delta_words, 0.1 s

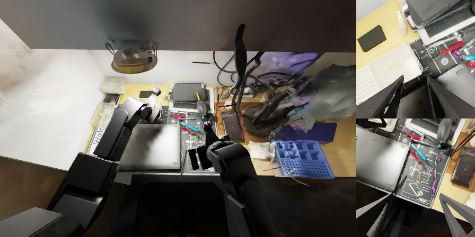R 97 464 141, -15 90 40, 94 1 33, 99. L -112 538 335, 19 90 40, 85 5 -53, 49. Base. Camera 594, 0 87 50, 100 -1 0

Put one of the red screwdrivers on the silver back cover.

R right 0 tipaway 0 close 1 L right 23 up 13 near 2 cw 8 tipright 1 close 26
